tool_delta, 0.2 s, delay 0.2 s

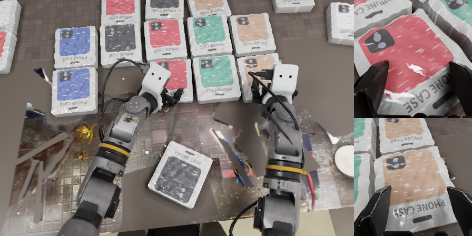R 228 622 348, 7 52 85, 100 1 -9, 62. L -18 657 357, 46 51 72, 84 -1 -54, 63. Camera 680, 0 93 37, 100 0 0

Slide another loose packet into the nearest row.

R500500500500500500502 L516505482500492499501
